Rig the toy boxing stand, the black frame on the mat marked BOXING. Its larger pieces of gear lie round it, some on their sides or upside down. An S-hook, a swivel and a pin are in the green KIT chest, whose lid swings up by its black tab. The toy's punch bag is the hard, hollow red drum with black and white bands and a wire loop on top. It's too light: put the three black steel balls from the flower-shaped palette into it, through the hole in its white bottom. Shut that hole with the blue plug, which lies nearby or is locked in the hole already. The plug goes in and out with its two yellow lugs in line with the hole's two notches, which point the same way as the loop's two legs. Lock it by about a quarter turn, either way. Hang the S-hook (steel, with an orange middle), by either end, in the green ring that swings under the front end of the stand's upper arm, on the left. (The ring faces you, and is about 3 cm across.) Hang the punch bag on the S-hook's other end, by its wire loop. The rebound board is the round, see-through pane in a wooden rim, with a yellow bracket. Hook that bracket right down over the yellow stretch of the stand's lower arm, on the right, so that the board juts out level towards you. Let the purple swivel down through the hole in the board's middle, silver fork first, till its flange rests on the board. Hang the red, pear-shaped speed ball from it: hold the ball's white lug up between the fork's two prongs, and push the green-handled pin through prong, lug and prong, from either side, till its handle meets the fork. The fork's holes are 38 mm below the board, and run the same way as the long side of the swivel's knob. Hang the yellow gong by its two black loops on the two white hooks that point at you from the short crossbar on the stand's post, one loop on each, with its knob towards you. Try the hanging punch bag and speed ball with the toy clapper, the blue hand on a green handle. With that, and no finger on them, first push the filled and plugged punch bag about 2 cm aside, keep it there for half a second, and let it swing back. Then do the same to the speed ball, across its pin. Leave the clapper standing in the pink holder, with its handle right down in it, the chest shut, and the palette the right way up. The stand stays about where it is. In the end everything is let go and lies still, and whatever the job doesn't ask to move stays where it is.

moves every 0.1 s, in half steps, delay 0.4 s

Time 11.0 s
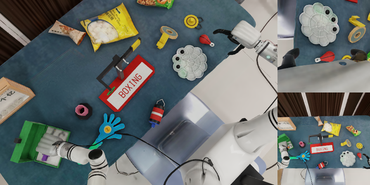C579 R590731349446584498435460564105e659655317 L411763246503600505407501537032e470669199

L503502504
L503502504500500500470
L503502504501500498470
L499498502500500500490
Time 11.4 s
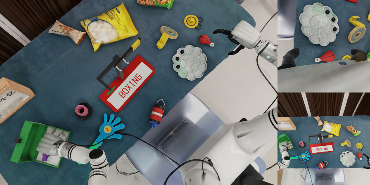C579 R590731349446584498435460564105e659655317 L411765246503600505407501538031e471670199

L499498502500500500490
L499498502500500500490
L500484500
L500466500
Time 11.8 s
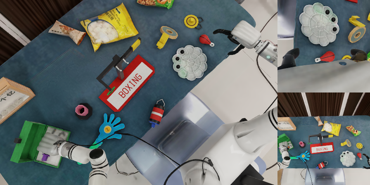C579 R590731349446584498435460564105e659655317 L411765247503600505407501538014e471671199

L494444499
L491430500
L491452500
L493480501
hold
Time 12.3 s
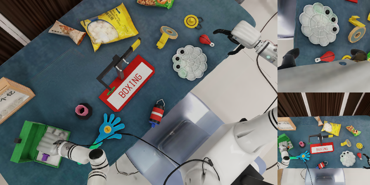C579 R590731349446584498435460564105e659655317 L412761247504600505408502538014e469667198

hold
hold
hold
L505498504504500500490
